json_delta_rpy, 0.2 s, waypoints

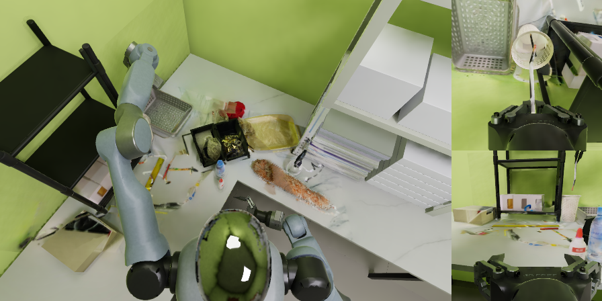R 266 -13 70, 29 93 -20, 95 -30 0, 103. L 684 450 332, 12 53 -84, -94 34 8, 9. Camera -4 18 1211, 44 -1 -90, 1 -100 1

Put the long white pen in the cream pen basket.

{"right": {"position": {"x": 0.0, "y": 0.0, "z": 0.1}, "rotation": {"roll": 0.0, "pitch": 0.0, "yaw": 0.1}}, "left": {"position": {"x": 15.7, "y": 18.1, "z": -2.2}, "rotation": {"roll": 4.3, "pitch": 0.8, "yaw": -1.4}, "grip": 0.00}}
